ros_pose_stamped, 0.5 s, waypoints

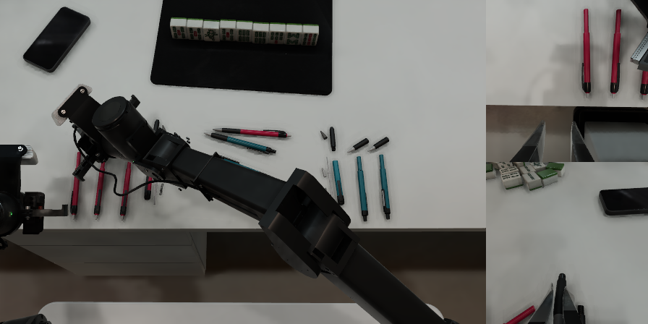R 382 287 51, 43 75 -51, 86 -51 -1, 9. L 213 340 98, 31 1 -95, 1 -100 -1, 22. Camera 0 1 850, 37 0 -93, 0 -100 0
right_pose: {position: {x: 0.3819, y: 0.2873, z: 0.0511}, orientation: {x: -0.755, y: -0.430, z: -0.428, w: 0.251}}
right_gripper: {position: 0.0094}
left_pose: {position: {x: 0.2131, y: 0.3401, z: 0.0985}, orientation: {x: -0.987, y: -0.007, z: -0.159, w: 0.004}}
left_gripper: {position: 0.0225}

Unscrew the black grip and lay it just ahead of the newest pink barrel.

right_pose: {position: {x: 0.3904, y: 0.2969, z: 0.0397}, orientation: {x: -0.761, y: -0.411, z: -0.441, w: 0.241}}
right_gripper: {position: 0.0000}
left_pose: {position: {x: 0.2026, y: 0.3434, z: 0.1047}, orientation: {x: -0.988, y: 0.083, z: -0.130, w: 0.016}}
left_gripper: {position: 0.0233}
